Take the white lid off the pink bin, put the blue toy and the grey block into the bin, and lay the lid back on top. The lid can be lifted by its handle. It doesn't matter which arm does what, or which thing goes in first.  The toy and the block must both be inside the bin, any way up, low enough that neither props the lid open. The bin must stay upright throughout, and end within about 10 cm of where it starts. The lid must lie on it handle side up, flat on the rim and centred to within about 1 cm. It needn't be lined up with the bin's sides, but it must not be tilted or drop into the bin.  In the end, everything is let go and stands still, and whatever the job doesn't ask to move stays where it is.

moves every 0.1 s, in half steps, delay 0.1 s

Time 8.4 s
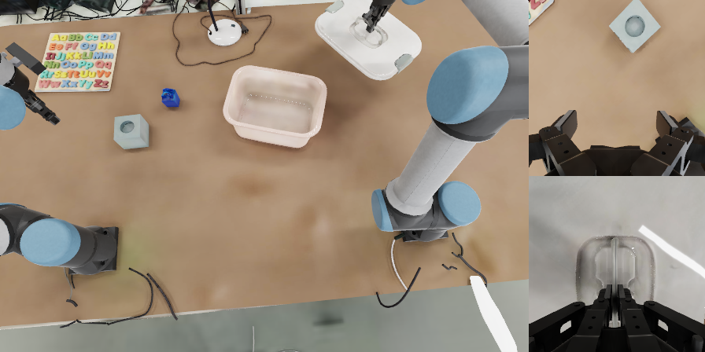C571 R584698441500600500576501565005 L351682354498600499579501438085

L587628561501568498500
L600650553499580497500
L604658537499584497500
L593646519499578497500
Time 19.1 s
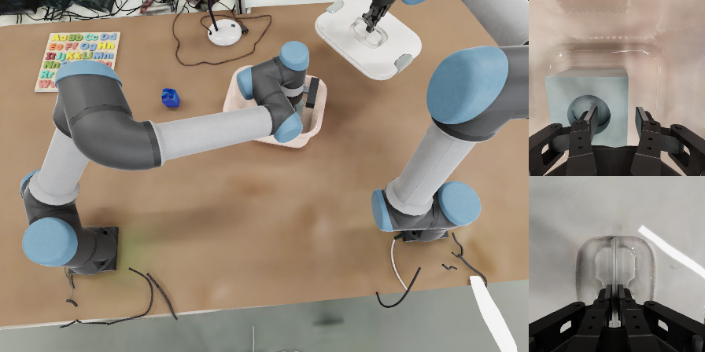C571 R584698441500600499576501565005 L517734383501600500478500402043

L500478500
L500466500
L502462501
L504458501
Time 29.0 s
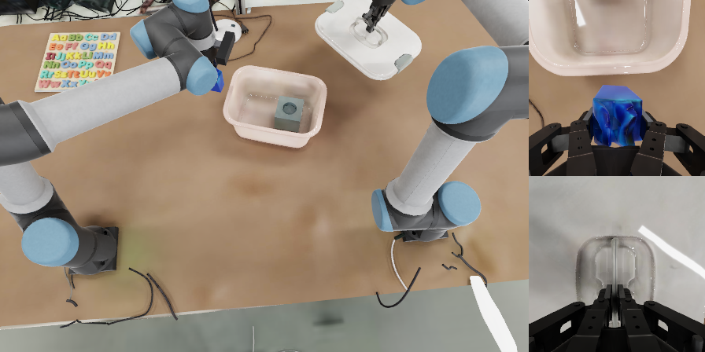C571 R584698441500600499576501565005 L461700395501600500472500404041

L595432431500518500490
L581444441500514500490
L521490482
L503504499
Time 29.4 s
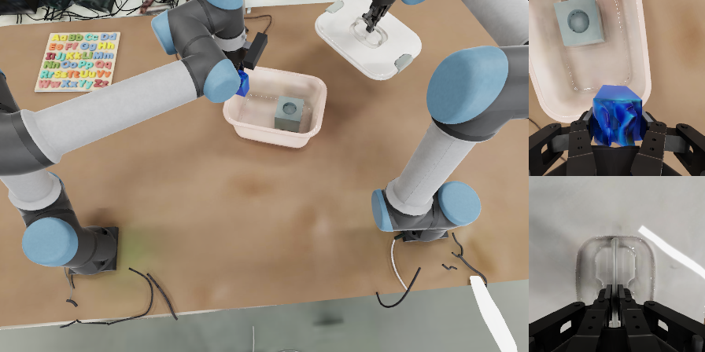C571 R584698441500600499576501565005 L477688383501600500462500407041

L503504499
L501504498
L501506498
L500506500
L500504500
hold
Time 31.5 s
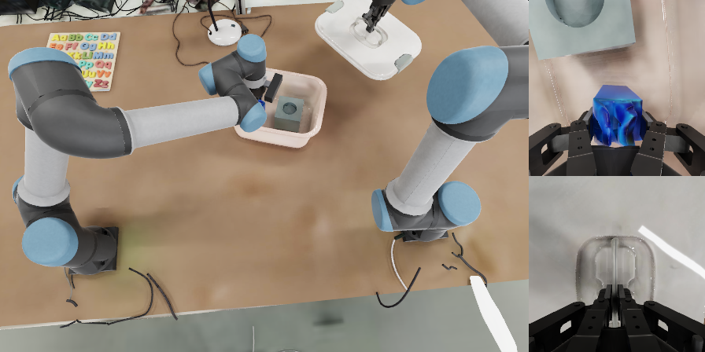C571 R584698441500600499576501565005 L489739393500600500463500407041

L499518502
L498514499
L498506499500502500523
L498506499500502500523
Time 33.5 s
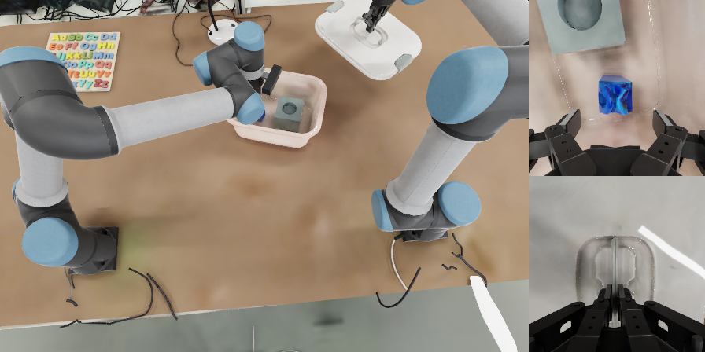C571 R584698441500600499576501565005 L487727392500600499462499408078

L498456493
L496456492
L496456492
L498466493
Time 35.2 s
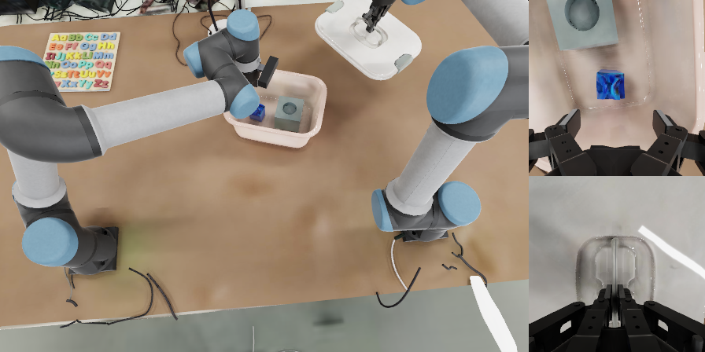C571 R584698441500600499576501565005 L485717391500600499462500407078

L340398581500456500500
L318390571502452501500
L311392554502452501500
L301388553503448499500
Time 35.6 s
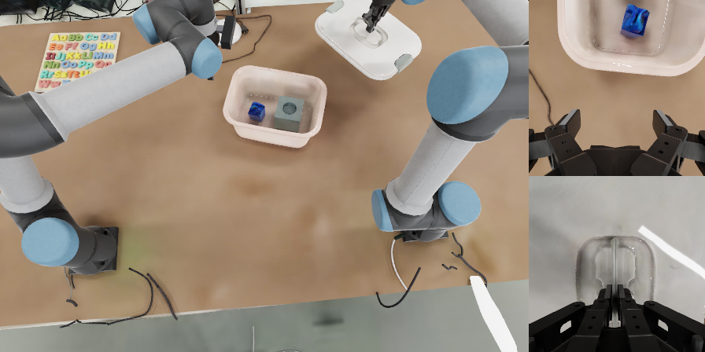C571 R584698441500600499576501565005 L451696407500600500494500400078

L402446522501476498500
L472486507500494500500
L496502501
L497504501
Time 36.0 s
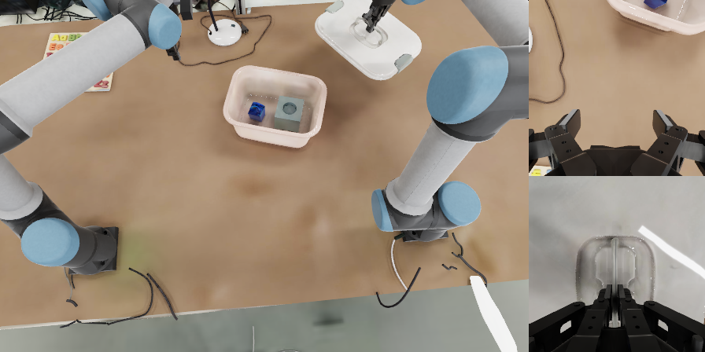C571 R584698441500600499576501565005 L432685411501600501510500401078

L497504501
L497504501
L497504501
L499504502
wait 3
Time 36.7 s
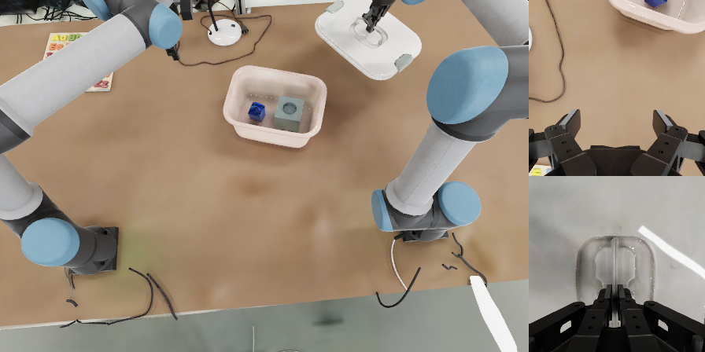C571 R584698441500600499576501565005 L432685411500600500510500401078

hold
R481502494500496500495
R425508477500484500495
R352514446500470500495
R287520411500456500495
R254526372500446500495
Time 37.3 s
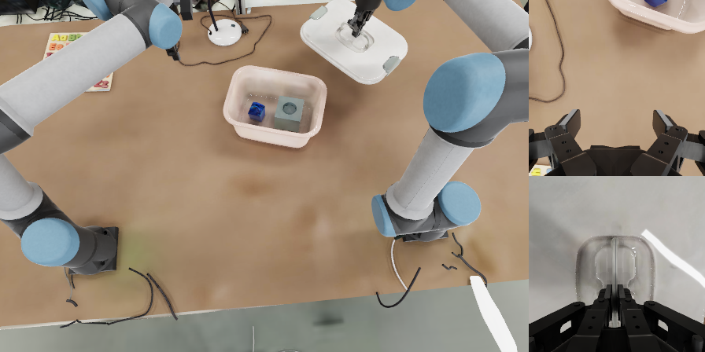C571 R572699437500600500570501572005 L432685412500600500510500401078

R247528343500442500495
R265530321500442500495
R298526322500448500495
R348524345500458500495
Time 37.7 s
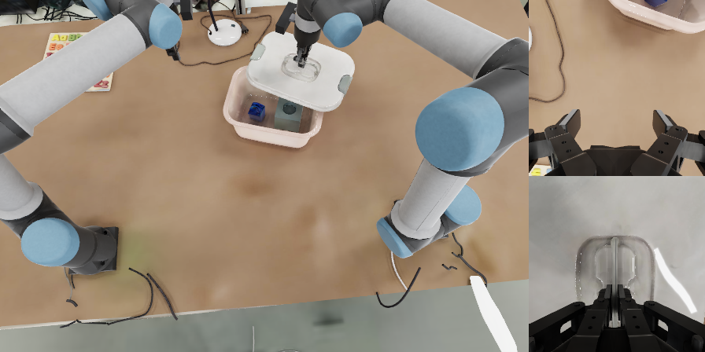C571 R523703407500600500537500593005 L432685412500600500510500401078

R407516395500474500495
R460510450501488498495
R492504487
hold
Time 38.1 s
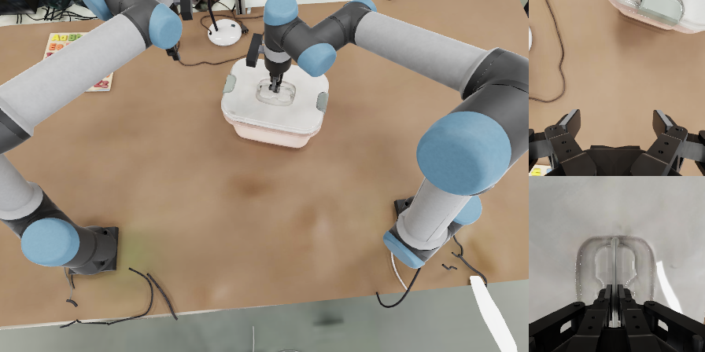C571 R507706390500600500522500597005 L432685412500600500510500401078

hold
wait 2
R500514500
R500526500
R500534500
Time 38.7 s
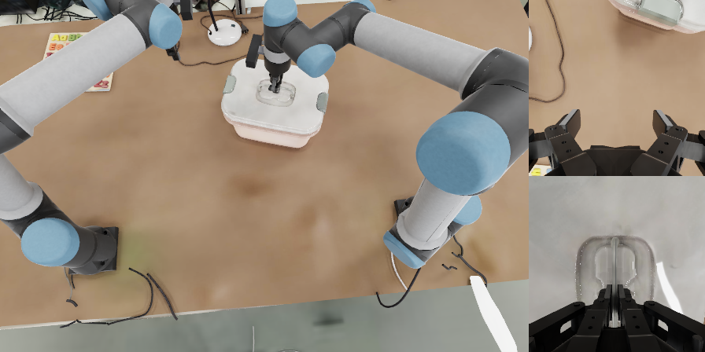C571 R507707390500600500522500597005 L432685412500600500510500401078

R502534501
R502534501
R500526500
R500514500
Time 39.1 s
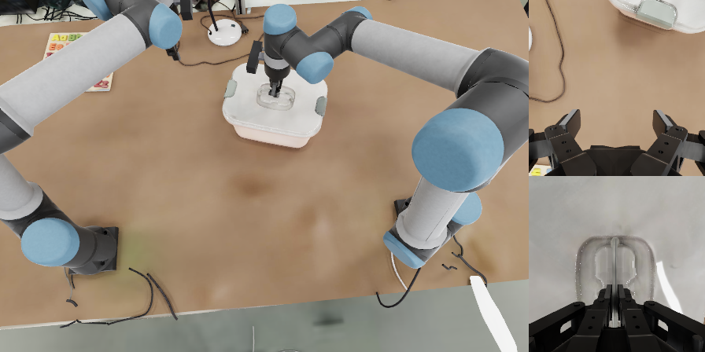C571 R507713390500600500522500597005 L432685412500600500510500401078

R500506500498500499540
R502504501498500499540
R502504501500500500540
R502502501500500500527
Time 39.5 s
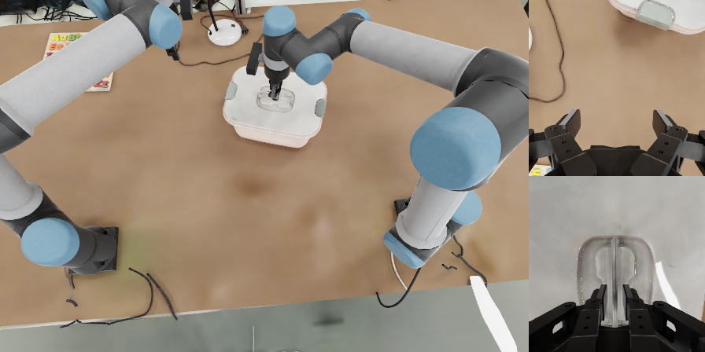C571 R507714390500600500522500597018 L432685412500600500510500401078

R500488500500500500515
R500474500
R499466502
R499464502
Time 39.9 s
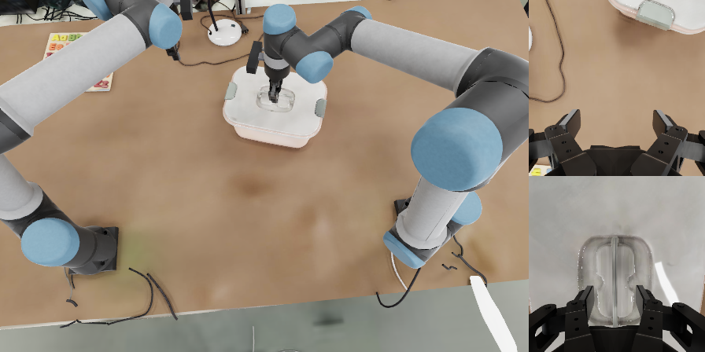C571 R507712390501600500522500597045 L432685412500600500510500401078

R499462502
R499462502
R499462502
R499462502
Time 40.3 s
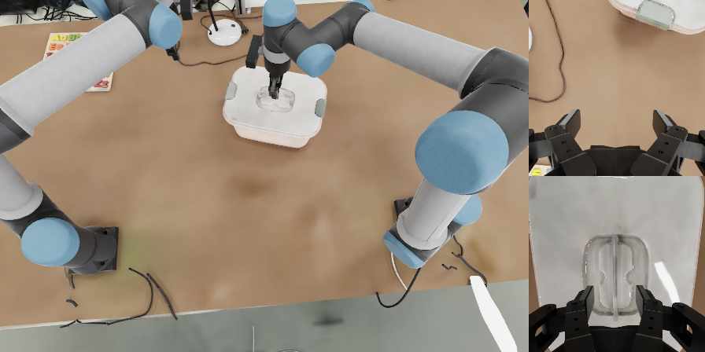C571 R507706390501600499522500597045 L432685412500600500510500401078

R499470502
R499470502501500503540
R499466502501500503540
R499460502502500501538
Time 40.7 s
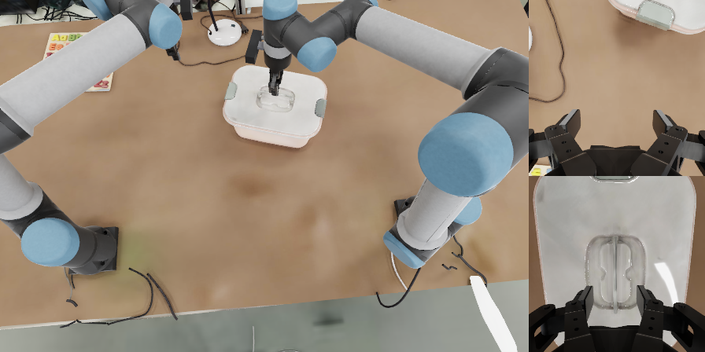C571 R507701390500600499522500597053 L432685412500600500510500401078

R499460502500500500526
R499460502500500500514
R500460500
R500460500
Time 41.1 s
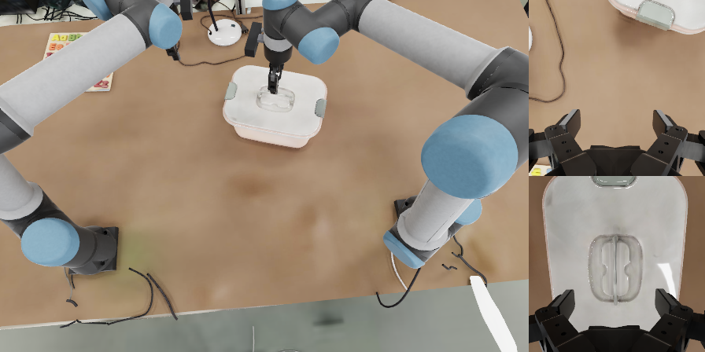C571 R507695390501600499522501597084 L432685412500600500510500401078

R500460500
R499468502
R499482502
R499492502
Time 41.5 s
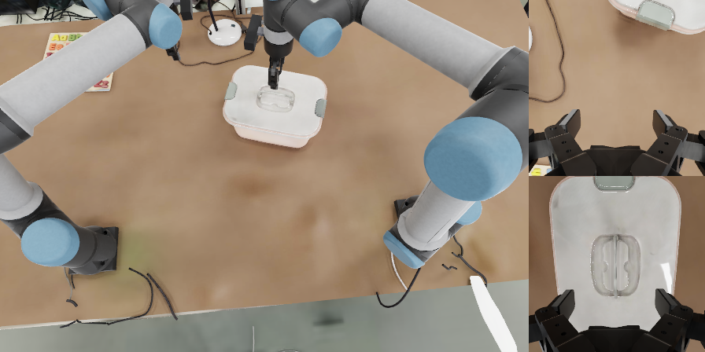C571 R507690390501600499522501597084 L432685412500600500510500401078

R499494502
R499494502
R500494500
R500496500
hold
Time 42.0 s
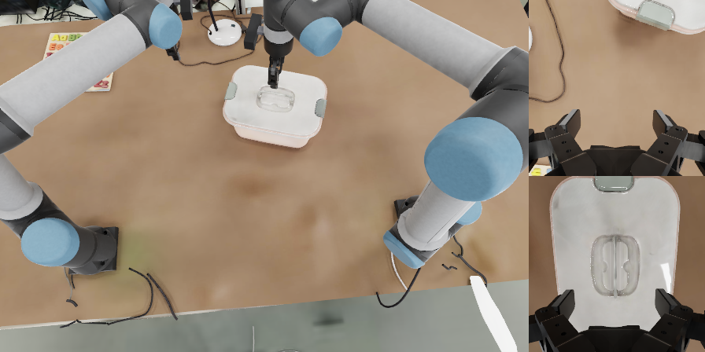C571 R507689390500600499522501597084 L432685412500600500510500401078

hold
hold
hold
hold
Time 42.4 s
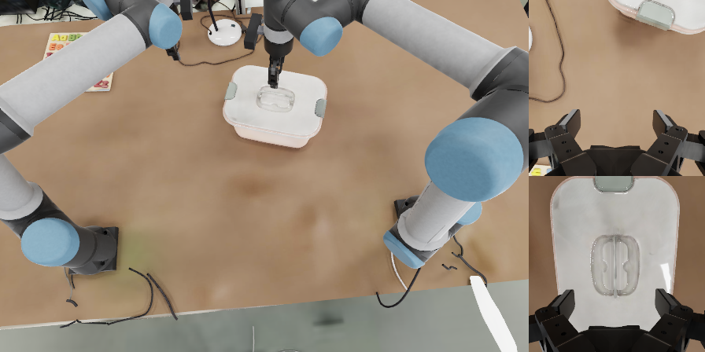C571 R507689390500600499522500597084 L432685412500600500510500401078

hold
hold
hold
hold
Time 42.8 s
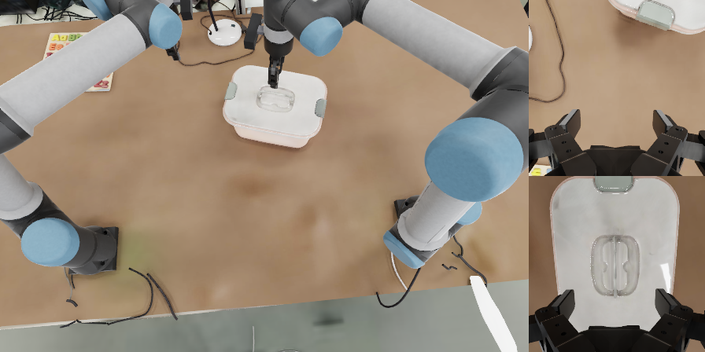C571 R507689390500600499522500597084 L432685412500600500510500401078

hold
hold
hold
hold
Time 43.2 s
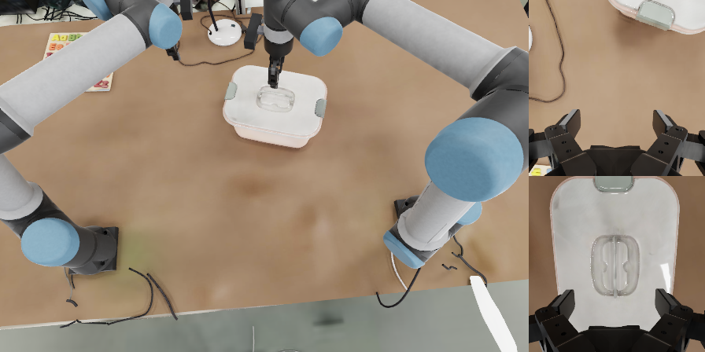C571 R507689390500600499522500597084 L432685412500600500510500401078

done
